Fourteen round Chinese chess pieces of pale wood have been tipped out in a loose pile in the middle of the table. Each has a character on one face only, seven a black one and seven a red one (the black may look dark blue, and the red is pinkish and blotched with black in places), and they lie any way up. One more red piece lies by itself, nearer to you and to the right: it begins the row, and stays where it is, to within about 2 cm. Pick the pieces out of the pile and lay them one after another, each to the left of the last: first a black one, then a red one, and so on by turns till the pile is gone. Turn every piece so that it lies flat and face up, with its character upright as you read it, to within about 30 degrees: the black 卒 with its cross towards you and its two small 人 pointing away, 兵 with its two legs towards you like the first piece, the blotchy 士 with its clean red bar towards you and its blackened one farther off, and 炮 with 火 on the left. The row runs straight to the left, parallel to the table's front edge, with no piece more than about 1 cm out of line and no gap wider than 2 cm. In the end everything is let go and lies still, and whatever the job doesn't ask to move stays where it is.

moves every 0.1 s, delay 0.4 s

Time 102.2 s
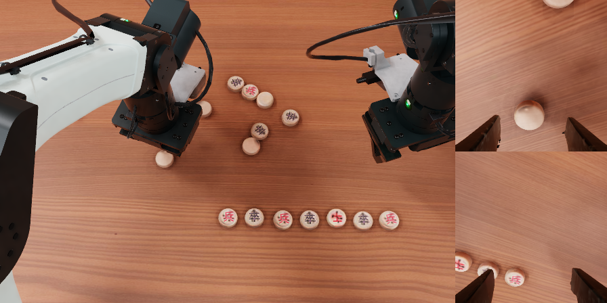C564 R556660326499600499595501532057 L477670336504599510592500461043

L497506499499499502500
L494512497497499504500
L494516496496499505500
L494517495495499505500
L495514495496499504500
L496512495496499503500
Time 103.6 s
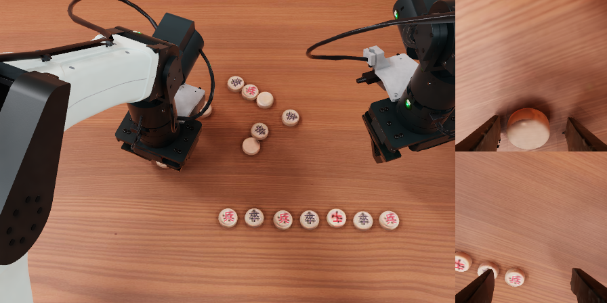C564 R556660326499600499595501532057 L476679332500600500592500461043

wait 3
L499499501
L499499502
L499500502
hold
L499500501501500501472
L499500501501500501472
L499500500500501501472
L500500500500501500477
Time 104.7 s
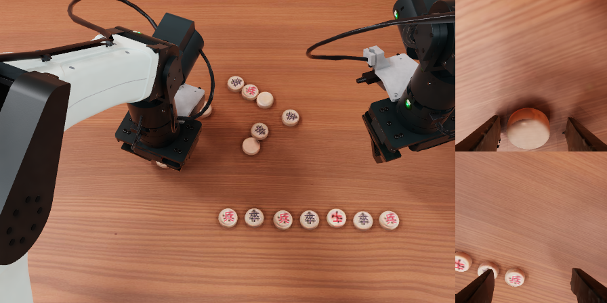C564 R556660326499600499595501532057 L476679332500600500592500461043

R495495497503500504500 L502484504505501498478
R490490495507501509500 L504468508509501497478
R480480489514500518500 L507451505515509488490
R472471485520500526500 L512436502520517479490
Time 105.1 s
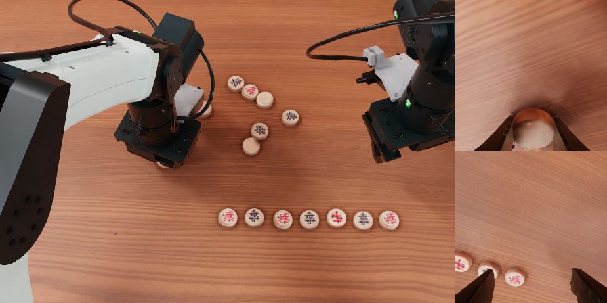C564 R556660326499600499595501532057 L475679333499600501592501461023

R466465481524497534500 L520434490526532471490
R462465479526494539500 L527441481531543467490
R462467477525489541500 L532450472535551469490
R461468476525483541500 L535453469539554472490
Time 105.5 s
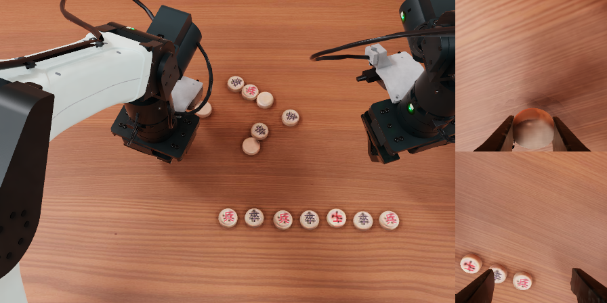C564 R553657326491599510594505533057 L475672334502600509591502459023

R460469475526478540500 L535456467544555476490
R460469472526473538500 L535456466547555479490
R461468469526469534500 L533457464551554483490
R462468468526467532500 L532457463554552486490
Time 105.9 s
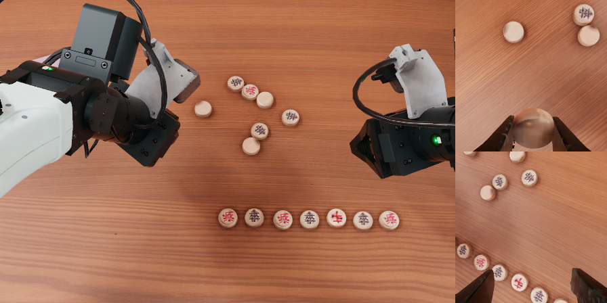C564 R543645323457580541587525543057 L480655332538585536571498430023

R466469467525466527500 L530458461557549489490
R469474465520467522500 L529458459559547491490
R472479466516468517500 L527460457560544493490
R473483467513470514500 L525461455560542494490
